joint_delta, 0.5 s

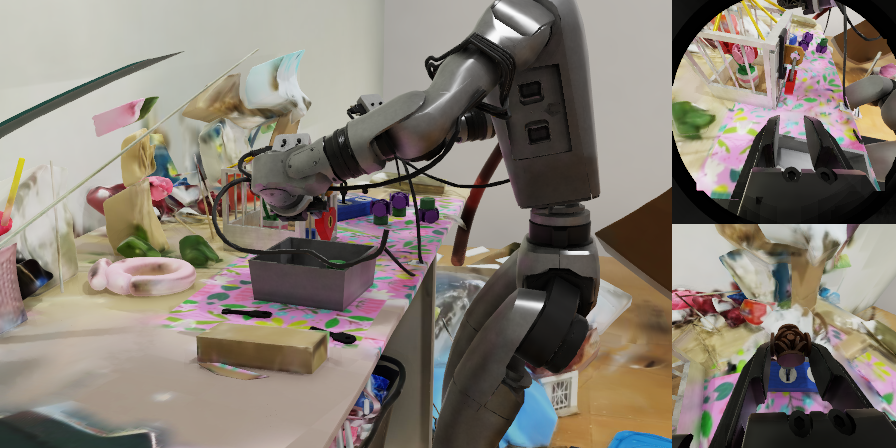R joints -14 -34 28 -7 46 -3 -60, 316 -247 120, 83 -49 -29, -51 -86 0, 37. L joints -46 51 -43 42 -37 -15 -74, 282 110 94, 1 -88 -47, -99 -6 9, 27. Camera -66 1226 368, 26 -94 -24, -96 -26 0

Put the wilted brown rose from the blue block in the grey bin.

R545406604151537669474494 L763669636388295537667501
